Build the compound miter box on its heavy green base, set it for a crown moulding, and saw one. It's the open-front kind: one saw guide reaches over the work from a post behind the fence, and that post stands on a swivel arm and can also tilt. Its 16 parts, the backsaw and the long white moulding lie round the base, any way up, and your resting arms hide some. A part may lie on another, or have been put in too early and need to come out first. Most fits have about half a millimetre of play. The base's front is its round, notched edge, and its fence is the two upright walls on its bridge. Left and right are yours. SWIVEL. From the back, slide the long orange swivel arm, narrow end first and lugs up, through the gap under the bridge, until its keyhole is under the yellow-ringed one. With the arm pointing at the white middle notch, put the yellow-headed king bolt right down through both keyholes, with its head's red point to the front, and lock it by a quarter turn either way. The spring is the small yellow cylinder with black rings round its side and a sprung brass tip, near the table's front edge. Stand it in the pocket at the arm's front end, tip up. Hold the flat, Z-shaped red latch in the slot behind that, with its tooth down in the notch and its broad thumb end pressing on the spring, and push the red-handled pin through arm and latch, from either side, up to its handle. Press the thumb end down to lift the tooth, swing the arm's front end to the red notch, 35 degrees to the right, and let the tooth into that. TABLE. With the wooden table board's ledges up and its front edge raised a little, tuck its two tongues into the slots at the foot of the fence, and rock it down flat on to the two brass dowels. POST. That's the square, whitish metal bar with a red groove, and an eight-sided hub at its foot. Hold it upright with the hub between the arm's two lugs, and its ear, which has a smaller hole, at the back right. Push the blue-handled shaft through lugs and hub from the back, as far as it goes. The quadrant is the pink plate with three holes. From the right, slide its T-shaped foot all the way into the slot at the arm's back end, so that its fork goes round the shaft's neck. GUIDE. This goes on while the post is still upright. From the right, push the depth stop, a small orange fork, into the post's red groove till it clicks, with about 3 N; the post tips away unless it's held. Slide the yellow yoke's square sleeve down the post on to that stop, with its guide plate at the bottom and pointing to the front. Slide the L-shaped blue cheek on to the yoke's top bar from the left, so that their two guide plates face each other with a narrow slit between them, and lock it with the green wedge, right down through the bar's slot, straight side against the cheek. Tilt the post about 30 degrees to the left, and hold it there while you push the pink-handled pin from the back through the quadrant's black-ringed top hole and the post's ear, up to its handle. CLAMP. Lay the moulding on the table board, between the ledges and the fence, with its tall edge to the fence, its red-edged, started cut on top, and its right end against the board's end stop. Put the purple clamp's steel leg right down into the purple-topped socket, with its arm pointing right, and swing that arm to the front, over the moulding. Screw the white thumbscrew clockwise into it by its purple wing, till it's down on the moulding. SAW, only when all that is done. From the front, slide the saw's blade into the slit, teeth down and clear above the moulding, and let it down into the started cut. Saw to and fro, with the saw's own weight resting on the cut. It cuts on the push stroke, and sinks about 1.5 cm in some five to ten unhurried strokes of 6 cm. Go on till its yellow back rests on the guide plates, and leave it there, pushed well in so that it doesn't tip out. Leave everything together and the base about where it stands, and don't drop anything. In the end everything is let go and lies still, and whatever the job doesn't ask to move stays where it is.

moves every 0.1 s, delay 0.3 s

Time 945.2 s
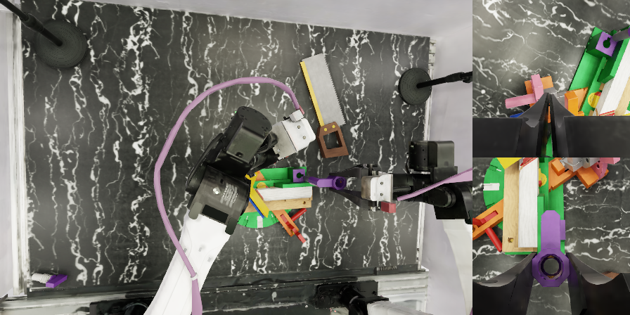C601 R581648222414552498499502600032 L545647244574565520542479412000

R496502503501500503490
R498501502
hold
hold
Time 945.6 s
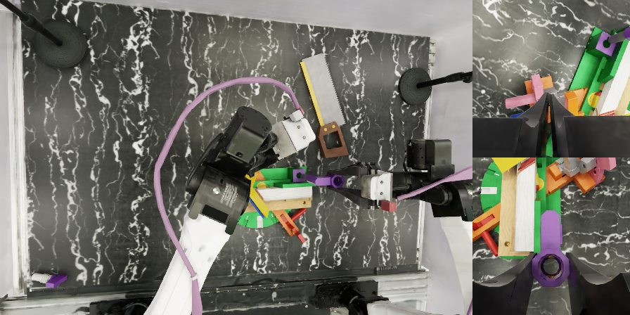C601 R580649224412548498498501600032 L545647244574565520542479412000

hold
hold
hold
hold
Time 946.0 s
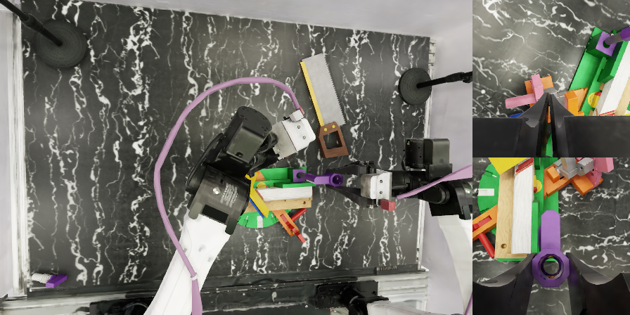C601 R580649224412547498498500600032 L545647244574565520542479412000

hold
hold
R499501499499500500490
R498504498
R499504498
R499503499
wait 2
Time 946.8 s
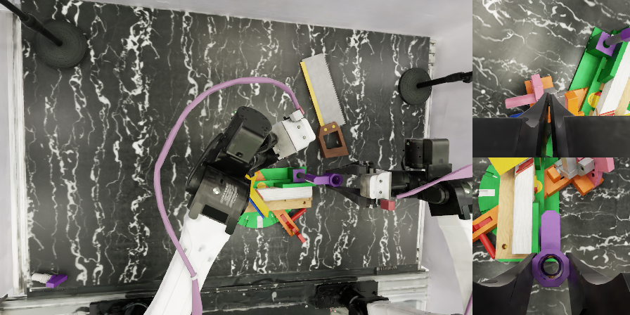C601 R579650223412547497498501600032 L545647244574565520542479412000

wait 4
R500501500
R500502501
R501502500
R501503499
R501503498
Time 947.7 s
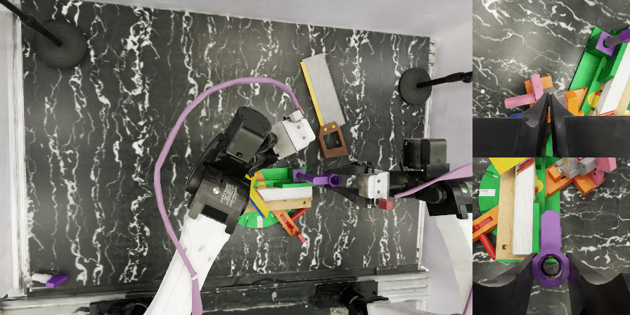C601 R579650224412547498498501600032 L545648244574565520542478412000

R500504498
R500503499
R499502500
R499502500
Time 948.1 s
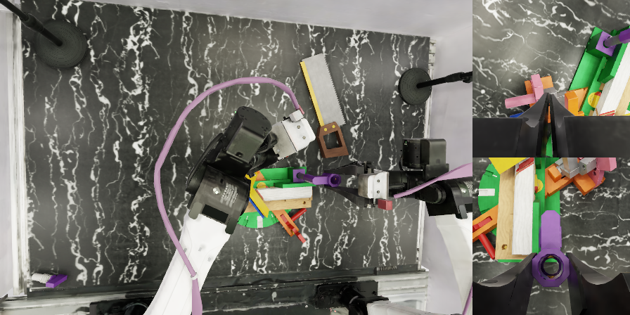C601 R579651223412547498498501600032 L545648244574565520542479412000

R499502501
R500503500
R501503500
R501503500
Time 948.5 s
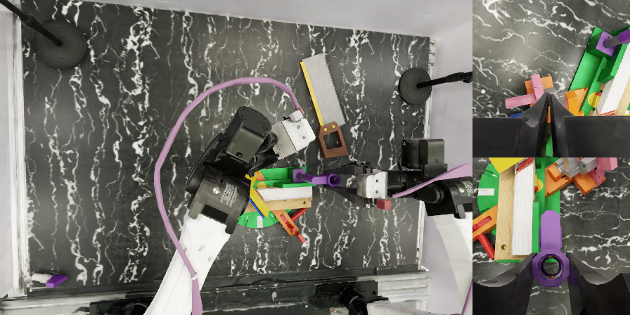C601 R579651224412547498498501600032 L545648244574565520543479412000

R501503500
R501502500
R501502500
R501502500
R501502500
R501502500
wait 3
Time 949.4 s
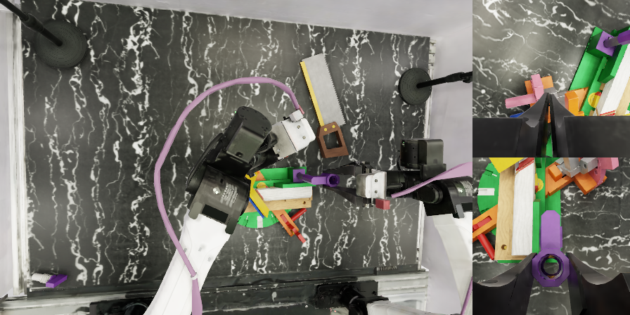C601 R579652223412547498498501600032 L545648244573565520543479412000

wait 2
R500502500
R500505500
R500508500
R500511500
R500511501
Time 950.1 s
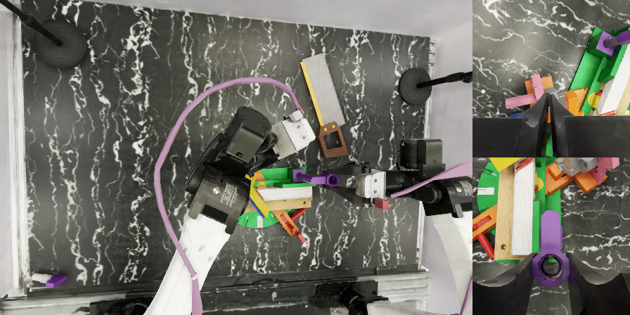C601 R579652223412547498498501600032 L545648244573565520543479412000

R500512501
R500512501
R500513501
R500513501
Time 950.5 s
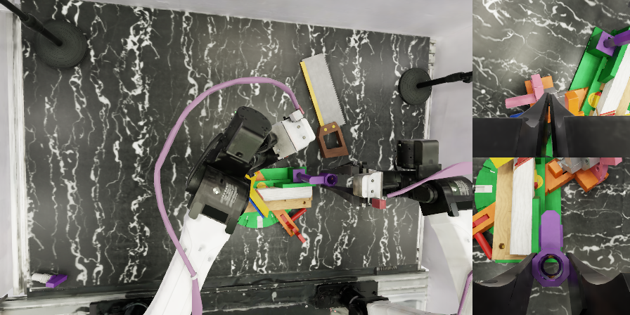C601 R579655223412547498498501600032 L545648244573565520543479412000

R500514501
R500511501
R500510501
R500510501
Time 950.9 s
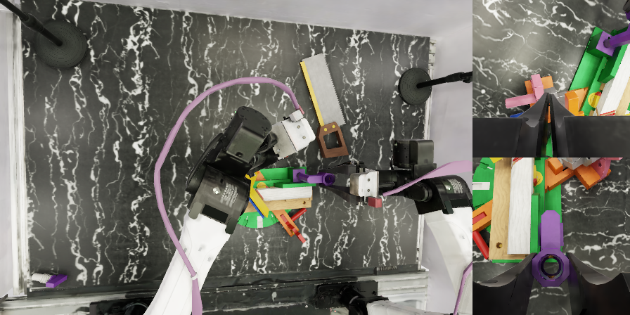C601 R579658223412547498498501600032 L545648244573565520543479412000

R500511501
R500512501
R500509501
R500506501
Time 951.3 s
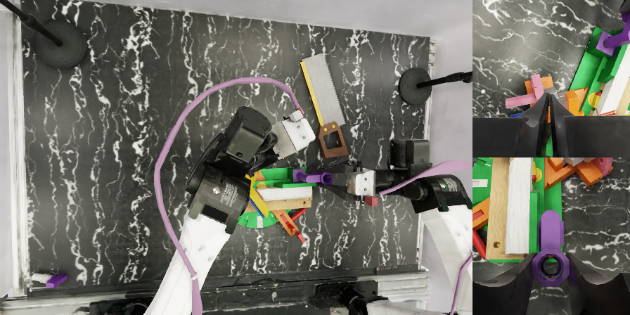C601 R579660223412547498498501600032 L545648244573565520543479412000

R500504500
R500503500
R500503500
R500503500
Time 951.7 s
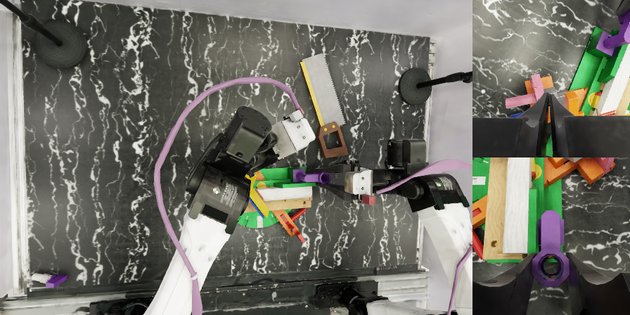C601 R579661223412547498498501600032 L545648244573565520543479412000

R500503500
R500503500
R500503500
R500503500
R500503500
R500502500
R500503499
R500502499499502500505
R500501499499504500500
R500501497499508500500
R500501496500512498500
R499501496500515498500
R499501498500518497500
R499501498499517497500
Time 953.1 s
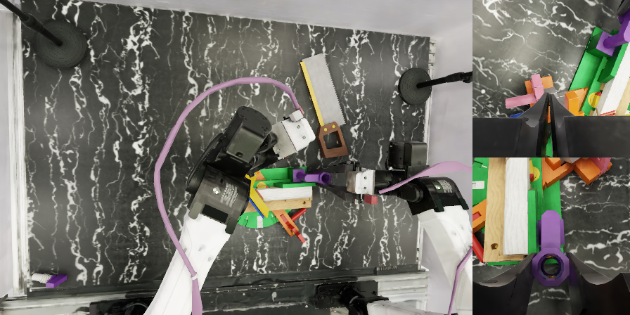C601 R579661223410544503504500600032 L545648244573565520543479412000

R499501499499516496500
R499501500499511495500
R500501501499507495500
R500501501499505495500
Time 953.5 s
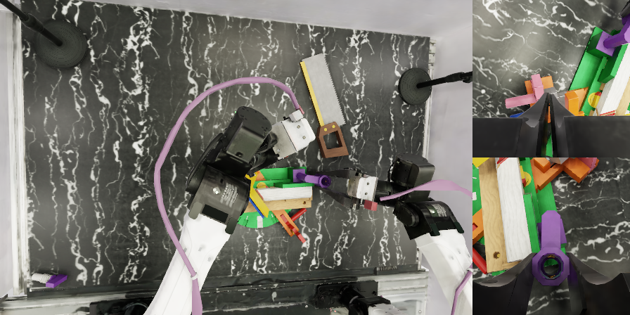C601 R579661221411542517519500598032 L545648244573565520543479412000

R500501500499503495500
R500501500499503495500
R500501500500502495500
R501501500500502495500
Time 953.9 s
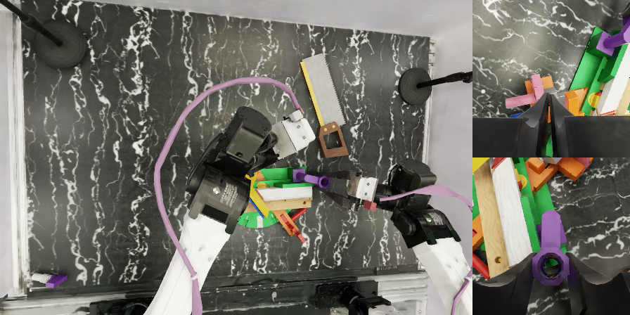C601 R579661221412542521524502597032 L545648244573565520543479412000

R501502500500501496500
R501502500500501497500
R501502500
hold
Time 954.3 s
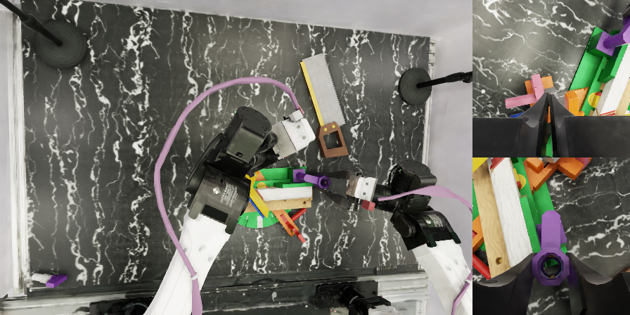C601 R579661221413545522525502597032 L545648244573565520543479412000

R501502500
hold
hold
R501501499501502502500
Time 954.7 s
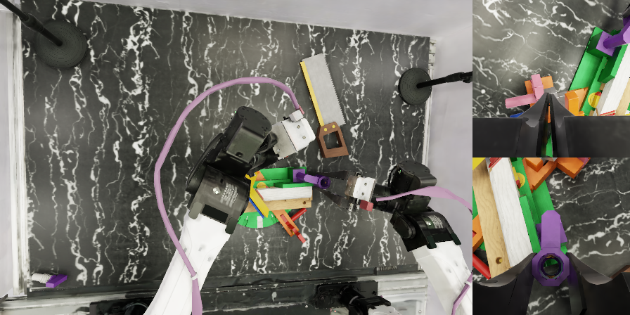C601 R578661221414546522526502597032 L545648244573565520543479412000

R501501499501505504500
R500501497501511504500
R499500497500517504500
R498500497499521503500
R498499498499522502500
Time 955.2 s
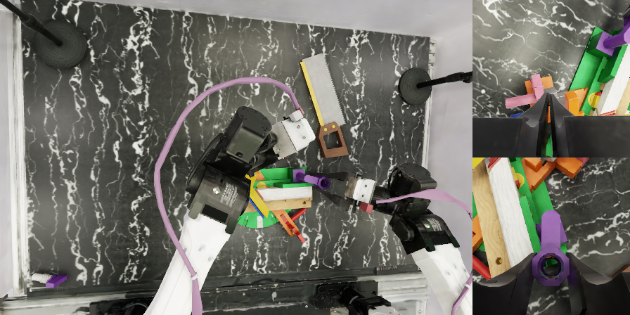C601 R579661220414544526529500596032 L545648244573565520543479412000

R497499498499523502500
R497499497499523502500
R497500497499523503500
R497500497499523503500
